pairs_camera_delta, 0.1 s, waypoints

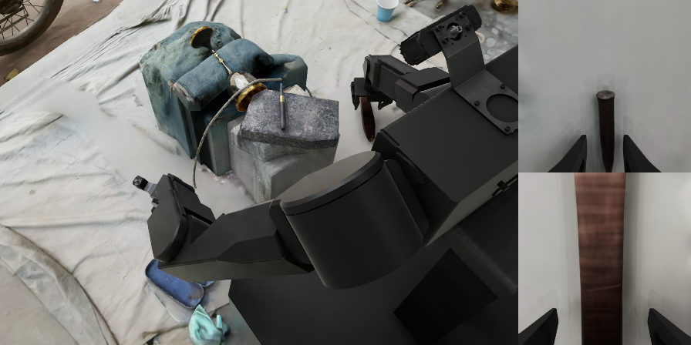R 318 -195 1429, 1 50 87, 100 -1 0, 66. L -212 90 1267, -3 28 96, 46 -85 26, 26. Camera 1155, 0 -52 -86

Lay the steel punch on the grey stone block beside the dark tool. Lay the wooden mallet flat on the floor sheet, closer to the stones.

R: position x=-2 y=+3 z=+7 rotation rx=+0.0 ry=-0.8 rz=+0.0 grip=+1 | L: position x=+1 y=+1 z=+6 rotation rx=+0.1 ry=+0.1 rz=-0.2 grip=+1
